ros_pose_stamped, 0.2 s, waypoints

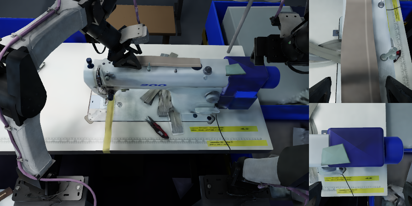R 276 -337 319, 47 -2 -88, -1 -100 2, 90. L 346 24 233, -4 -68 -73, -100 2 4, 60. Camera -134 -1 758, 52 -4 -85, -2 -100 4
right_pose: {position: {x: 0.2762, y: -0.3369, z: 0.3185}, orientation: {x: 0.970, y: -0.005, z: 0.242, w: 0.011}}
right_gripper: {position: 0.0896}
left_pose: {position: {x: 0.3464, y: 0.0239, z: 0.2333}, orientation: {x: 0.657, y: -0.657, z: 0.246, w: 0.275}}
left_gripper: {position: 0.0598}

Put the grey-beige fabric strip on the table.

left_pose: {position: {x: 0.3447, y: 0.0262, z: 0.2354}, orientation: {x: 0.662, y: -0.655, z: 0.252, w: 0.263}}
left_gripper: {position: 0.0509}
